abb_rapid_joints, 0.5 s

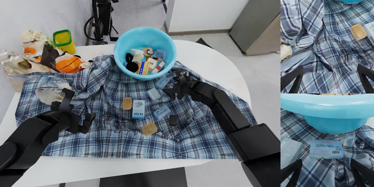R joints -13 21 19 -78 -16 34 24, 578 -130 36, 59 60 -55, 74 -67 6, 89. L joints -19 -45 -18 126 33 15 -46, 400 245 115, 63 -23 -74, -36 -93 0, 100. Torso joints 57. Base. Camera 219 24 569, 50 0 -87, 0 -100 0
T_ROB_R: MoveAbsJ [-12.9,21.3,19.1,-77.8,-16.0,34.4,23.8], vmax, fine, tool0;
T_ROB_R: g_MoveTo 89.3;
T_ROB_L: MoveAbsJ [-18.9,-45.5,-17.7,125.6,33.2,15.2,-46.3], vmax, fine, tool0;
T_ROB_L: g_MoveTo 99.7;
Set_torso [56.7];
Set_base [0.0,0.0,0.0];

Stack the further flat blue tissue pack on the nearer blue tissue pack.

T_ROB_R: MoveAbsJ [-15.1,18.9,19.7,-74.8,-14.1,33.1,22.8], vmax, fine, tool0;
T_ROB_R: g_MoveTo 90.4;
T_ROB_L: g_MoveTo 99.6;
